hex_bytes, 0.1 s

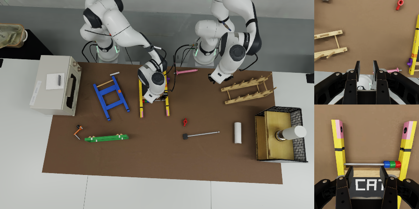R -7 1362 417, -1 100 -4, -100 -2 -8, 55. L 342 1142 459, 1 100 0, -100 1 -2, 29. Camera 1449, 0 96 27, 100 0 0

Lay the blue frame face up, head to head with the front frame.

7F58697EC7FD7F47ED5D9800800800800800800AC0
